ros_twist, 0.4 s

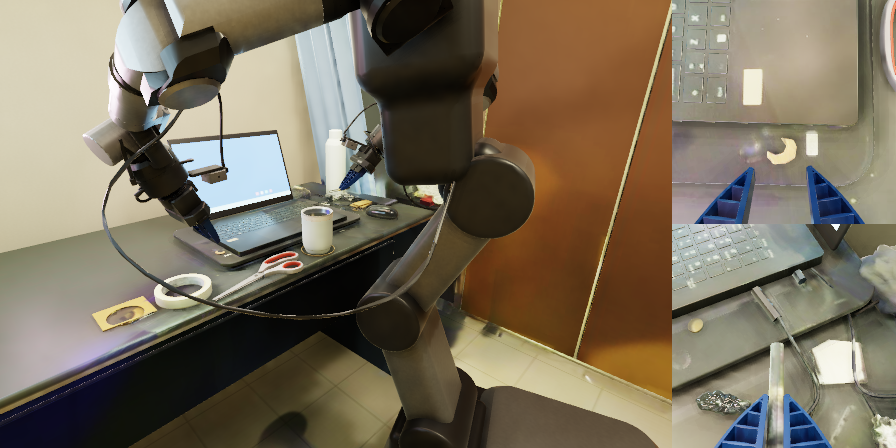R 317 -356 72, 49 50 -72, 72 -69 2, 9. L 405 163 66, -13 -46 -88, -97 26 1, 31. Camera -188 720 378, 42 -84 -35, -90 -44 0

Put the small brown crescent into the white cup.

right_twist: {linear: {x: -0.040, y: 0.136, z: 0.047}, angular: {x: -0.23, y: 0.15, z: 0.18}}
right_gripper: {position: 0.000}
left_twist: {linear: {x: 0.000, y: 0.000, z: 0.000}, angular: {x: 0.00, y: 0.00, z: 0.00}}
left_gripper: {position: 0.031}
